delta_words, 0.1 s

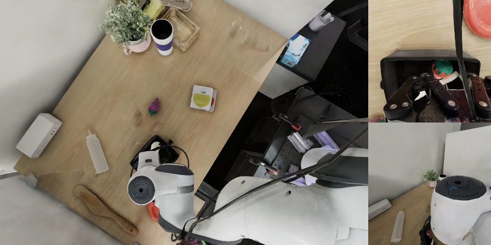R -111 850 -129, -2 100 -1, -66 -2 -75, 55. Camera 902, 0 100 8, 100 0 0

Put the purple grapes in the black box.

R right 11 up 68 away 11 cw 2 tipright 1 open 1
